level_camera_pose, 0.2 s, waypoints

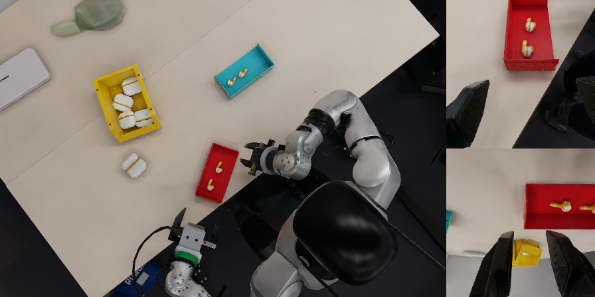R 55 875 35, -54 82 18, -32 0 -95, 31. L -56 891 -125, 26 59 76, 95 0 -32, 82. Camera 952, 0 100 5, 100 0 0
R514719259446582518468500405031 L486723219526559576595500468082

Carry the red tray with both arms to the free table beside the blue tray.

R513721259446582518468499405030 L487724220526559577595500468082
